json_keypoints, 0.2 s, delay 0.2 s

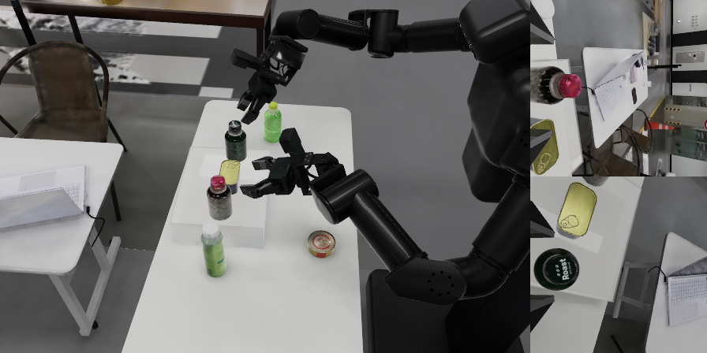R 629 -188 257, 53 18 -83, 32 -95 0, 59. L 584 69 254, 93 -19 -33, -20 -98 0, 83. Camera 461 865 1050, 7 -71 -70, -99 -10 0
{"right": {"points": [565.3, -209.6, 356.6, 616.4, -150.3, 257.6, 641.8, -225.1, 257.4]}, "left": {"points": [473.2, 91.5, 293.7, 574.2, 18.5, 254.3, 594.5, 119.9, 254.2]}}

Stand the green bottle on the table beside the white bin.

{"right": {"points": [564.8, -211.3, 357.7, 615.8, -152.5, 258.1, 641.3, -227.7, 258.4]}, "left": {"points": [463.0, 93.8, 298.7, 563.4, 20.9, 257.4, 583.8, 122.7, 257.9]}}
